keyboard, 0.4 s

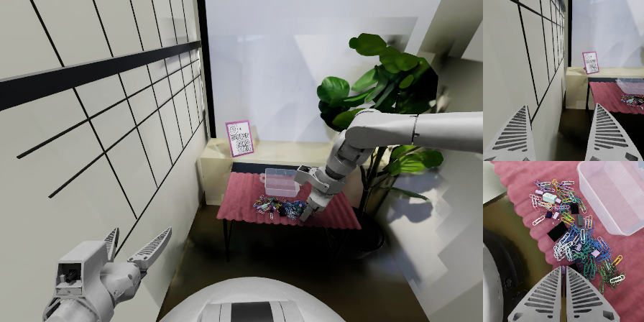R 227 588 475, -16 98 12, 60 0 80, 5. L -247 420 296, -3 33 95, 100 2 2, 119. Base. Camera 609, 0 57 82, 100 1 0

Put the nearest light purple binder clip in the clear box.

R> d3 r23 s1 x4 L> x1
